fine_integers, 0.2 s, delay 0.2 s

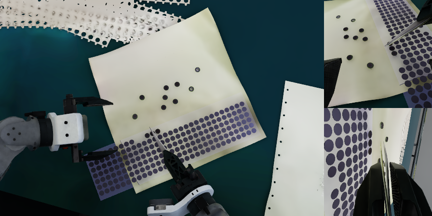R 205 -46 47, 77 51 -38, 33 19 92, 6. L 252 62 86, 15 -88 -45, -99 -11 -11, 81. Camera 142 -25 858, 19 -1 -98, 1 -100 1
20514,-4552,4663,10938,19755,13361,610,25223,6222,8634,16236,-15539,11124,8136

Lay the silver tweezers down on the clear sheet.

18915,-4628,4273,10830,19773,13315,496,25246,6218,8638,16231,-15546,11110,8217
